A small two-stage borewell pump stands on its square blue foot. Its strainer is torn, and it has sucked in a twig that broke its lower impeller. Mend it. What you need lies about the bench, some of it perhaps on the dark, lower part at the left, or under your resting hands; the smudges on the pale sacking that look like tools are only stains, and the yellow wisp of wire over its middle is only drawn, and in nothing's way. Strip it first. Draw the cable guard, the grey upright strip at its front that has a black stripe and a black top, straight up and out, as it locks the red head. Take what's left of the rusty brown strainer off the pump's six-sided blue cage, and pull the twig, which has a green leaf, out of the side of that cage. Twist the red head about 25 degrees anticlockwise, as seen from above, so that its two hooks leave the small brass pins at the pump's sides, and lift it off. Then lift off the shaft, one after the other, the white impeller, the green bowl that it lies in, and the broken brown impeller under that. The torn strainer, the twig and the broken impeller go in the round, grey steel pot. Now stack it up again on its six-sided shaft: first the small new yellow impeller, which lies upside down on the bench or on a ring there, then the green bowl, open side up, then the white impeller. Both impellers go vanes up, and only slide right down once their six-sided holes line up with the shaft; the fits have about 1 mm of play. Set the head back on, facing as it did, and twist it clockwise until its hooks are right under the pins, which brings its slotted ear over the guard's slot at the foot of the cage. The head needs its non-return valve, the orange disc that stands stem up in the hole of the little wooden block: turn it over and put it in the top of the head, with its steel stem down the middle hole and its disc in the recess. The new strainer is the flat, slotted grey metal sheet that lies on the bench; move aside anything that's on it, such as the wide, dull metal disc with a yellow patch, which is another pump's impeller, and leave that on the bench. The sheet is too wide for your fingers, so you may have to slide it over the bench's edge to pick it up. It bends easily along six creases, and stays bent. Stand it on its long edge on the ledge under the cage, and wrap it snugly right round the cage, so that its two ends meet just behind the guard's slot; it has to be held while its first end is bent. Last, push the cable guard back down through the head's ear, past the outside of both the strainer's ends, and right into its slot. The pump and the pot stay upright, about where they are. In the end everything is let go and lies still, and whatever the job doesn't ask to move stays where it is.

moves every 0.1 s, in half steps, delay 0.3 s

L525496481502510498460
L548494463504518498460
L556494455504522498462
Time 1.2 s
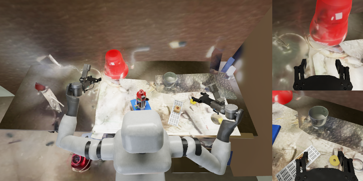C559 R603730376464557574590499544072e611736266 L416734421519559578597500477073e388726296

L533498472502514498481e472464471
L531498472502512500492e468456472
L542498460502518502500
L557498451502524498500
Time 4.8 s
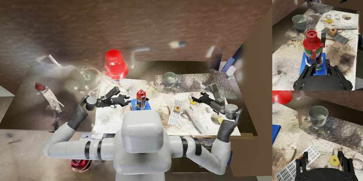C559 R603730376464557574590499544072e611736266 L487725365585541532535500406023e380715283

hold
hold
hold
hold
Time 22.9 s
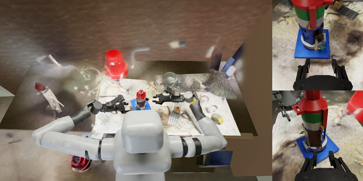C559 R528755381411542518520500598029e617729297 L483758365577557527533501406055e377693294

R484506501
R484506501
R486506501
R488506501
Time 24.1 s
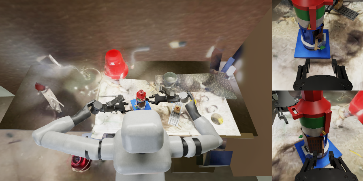C559 R520758382411542518520500598029e614732300 L483758365577557527533501406055e377693294

R490504503
R492504502
R492504500
R492504500
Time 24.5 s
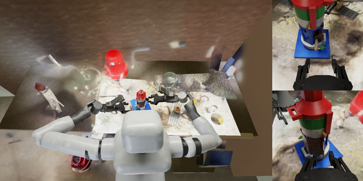C559 R519758382411542518520499598029e613733300 L483758365577557527533501406055e377693294

R494502500500498500471
R498502500500500500471
R498502500500500500484
hold
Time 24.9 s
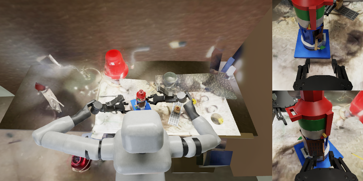C559 R518759382411542518520500598029e612734301 L483758365577557527533501406055e377693294

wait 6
R508496492
R515490483
R521486481
R521484481
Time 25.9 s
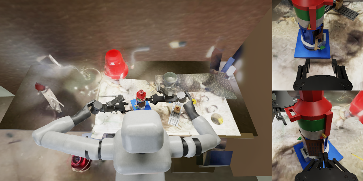C559 R518759382411542518520499598003e612734301 L483758365577557527533501406055e377693294

R521484481
R521484479
R515486483
R527456484
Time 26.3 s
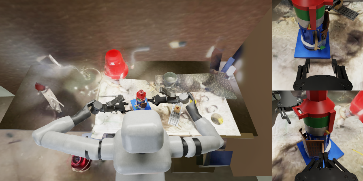C559 R521757379411542518520500598003e615731298 L483758365577557527533501406055e377693294

R541422486
R548406491
R544408492
R526444495
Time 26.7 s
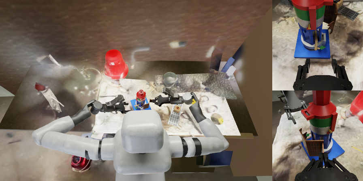C559 R527750376411542518520500598003e619727294 L483758365577557527533501406055e377693294

R508480498
R498496496
R500496496
R500496496
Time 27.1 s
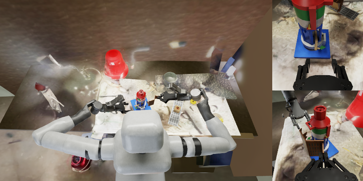C559 R534737375411542519520499598003e624720293 L483758365577557527533501406055e377693294

R500496496
R498496496
R498496496
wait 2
R502498504502500498498e500500502
R507500516510500495498e498502506
R514500533520500493498e497504510
R521500549528502490498e493508514
R528498565535502486498e491510519
R532496574541502482498e489512523
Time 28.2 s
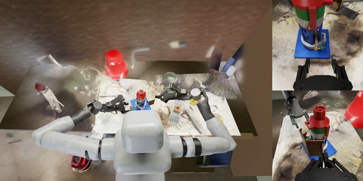C559 R534737376412543519520496598003e624720293 L483758365577557527533501406055e377693294

R536494580545502480498e487512527
R539492582549500475498e486510529
R543488586551498471498e484510533
R543486586548496467498e482508537
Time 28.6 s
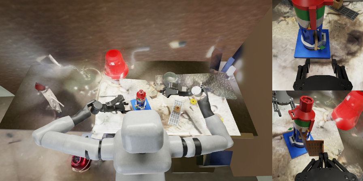C559 R540737390418546533518465592003e622722297 L483758365577557527533501406055e377693294

R545486584546494465498e482506539
R544486578544492464498e482504539
R546488574542492460498e482502537
R544490568538492460498e480500537
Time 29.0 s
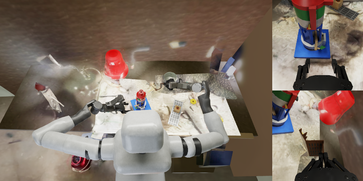C559 R550735408428549549503432573003e619723304 L483758365577557527533501406055e377693294

R541490562532492460498e480500537
R541492556528492460498e482496537
R539492550522492463498e484494535
R534494542518492467498e484494531
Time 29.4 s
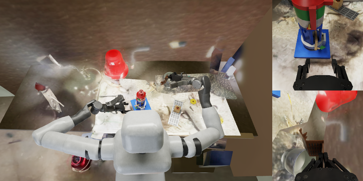C559 R560734423440554559475417550003e615724311 L483758365577557527533501406055e377693294

R530494534514494471498e485494527
R526496529511496475498e489494521
R517496521507496484498e491494517
R509498512504498492498e495498510
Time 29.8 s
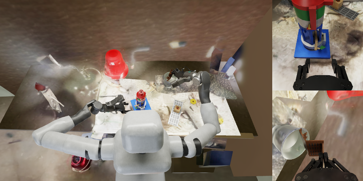C559 R568732432452559565450421534003e612723317 L483758365577557527533501406055e377693294

R502498506e496500504
hold
hold
hold
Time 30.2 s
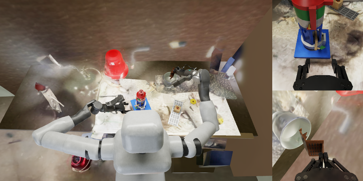C559 R572732435457561567441425530003e611722320 L483758365577557527533501406055e377693294

hold
R500512502
R498524502
R496532500
R496532498
R498522498
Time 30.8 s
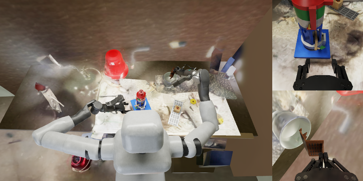C559 R572733436457561567441425530003e610722320 L483758365577557527533501406055e377693294

R498520500
R498522500
R496526500
R496522500
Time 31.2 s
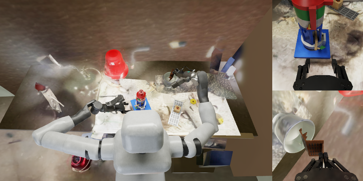C559 R571737436457561567441425530003e610724319 L483758365577557527533501406055e377693294

R496520500
R498518498
R498516498
R498514500
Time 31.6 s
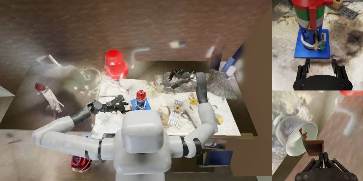C559 R571742436457561567441425530003e610725318 L483758365577557527533501406055e377693294

R498514500
R496514500
R498512498
R498512498
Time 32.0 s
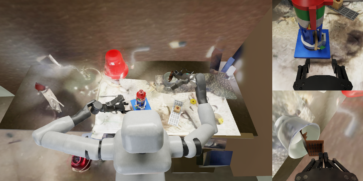C559 R571744436457561567441425530003e609726317 L483758365577557527533501406055e377693294

R498510500
R498510500
R498510500
R498512500
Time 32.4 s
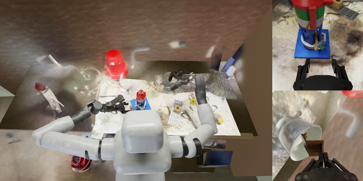C559 R571746436457561567441425530003e609727317 L483758365577557527533501406055e377693294

R498512500
R498512498
R498510498
R498510500
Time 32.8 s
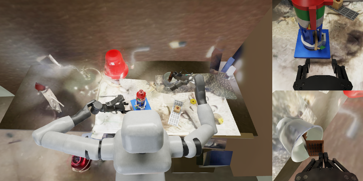C559 R571748436457561567441425530003e609727317 L483758365577557527533501406055e377693294

R498510500
R498508498
R498504498
hold
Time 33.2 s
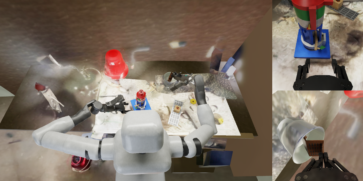C559 R571749436457561567441425530003e609728317 L483758365577557527533501406055e377693294

hold
hold
R498502500500498500524
R498500500500498500524
R500500502500500500518
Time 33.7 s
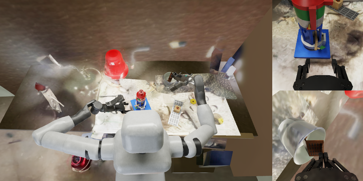C559 R571750436457561567441425530003e609728316 L483758365577557527533501406055e377693294

hold
hold
hold
hold
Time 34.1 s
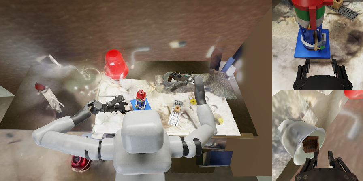C559 R570750436457561566440425530025e609728317 L483758365577557527533501406055e377693294

R500466500
R500430500
R500442502
R504476502
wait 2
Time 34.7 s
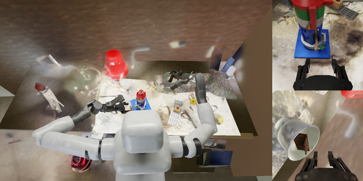C559 R570743436456561566441425530025e609726318 L483758365577557527533501406055e377693294

hold
hold
hold
hold
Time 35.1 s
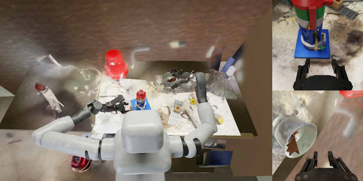C559 R570741437457561567441425529025e609725319 L483758365577557527533501406055e377693294

R499470476
R497440452
R497426444
R495428442
R498458466
R499486490e514486491
R500504498e508490496
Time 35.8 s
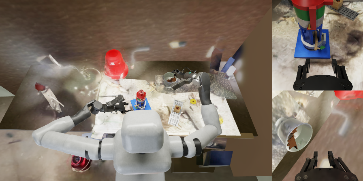C559 R570730427457561566441425530025e614723315 L483758365577557527533501406055e377693294

hold
hold
hold
R494502498500500502500e500500500
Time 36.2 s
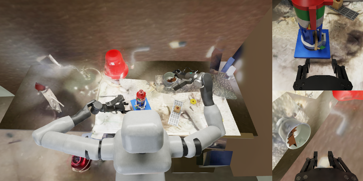C559 R570726424457561567440425530025e617720312 L483758365577557527533501406055e377693294

R479506491496502508500e500504496
R459512478489502519500e500506492
R440518465483502527500e501508488
R429526454476506531500e503510484
R419532440468506538500e503512480
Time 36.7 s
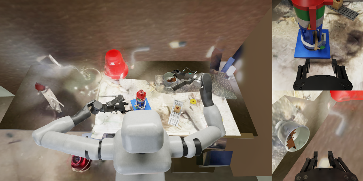C559 R567727423454560566445423532025e617721312 L483758365577557527533501406055e377693294

R412538427462506540500e503514478
R411542415456508538500e503514474
R410544401448506537500e503512474
R412544391442506535500e503512474
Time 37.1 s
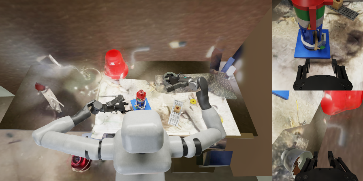C559 R553730414443558558464419546025e617722309 L483758365577557527533501406055e377693294

R419544382440506531500e502512472
R425540374439504525500e504510472
R433536373439502519500e503508474
R443528379443500515500e503506478
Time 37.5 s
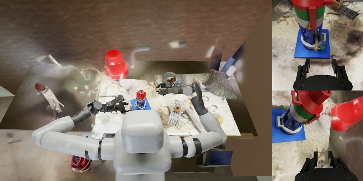C559 R532739391428558537493440580025e618725303 L483758365577557527533501406055e377693294

R456520388449498511500e503506480
R467514404456498508500e503504482
R476510425466498506500e501502486
R488506457480498503500e502502492
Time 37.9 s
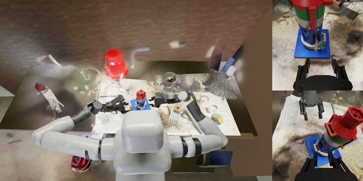C559 R519745366420559513501479598025e618727298 L483758365577557527533501406055e377693294

R495504484494500500500e500502498
R498502496
hold
hold
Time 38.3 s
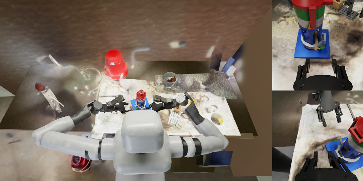C559 R515746353418557500500499600025e619727296 L483758365577557527533501406055e377693294

hold
L521516509
L539530516
L541532514
L522518507
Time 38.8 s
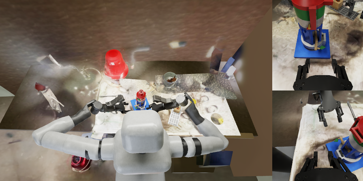C559 R515747353418557500500499600025e619727296 L484759366577557528533501406055e377693295

L518516505
L519516509
L520516507
L516514507
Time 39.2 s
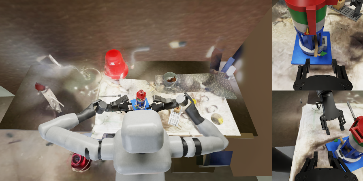C559 R515747353418557501500499600025e619727296 L490763368577557527533501405055e379695302

L510510503
L508508504
L510508503
L512508503
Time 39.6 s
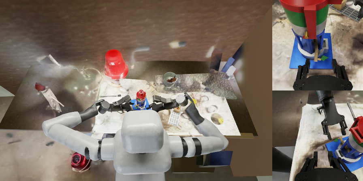C559 R515747353418557501500499600025e619727296 L494766369577557527533501405055e382697307

L510510503
L508508504
L504504502500500500460
L500502502500500500460
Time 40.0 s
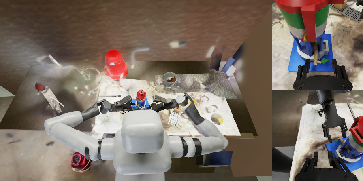C559 R515747353418557501500499600025e619727296 L496767370577557527533501406055e383698309

L498502502500500500460
L498502500498500500464
L498502500498500500464
L500502500500500500464
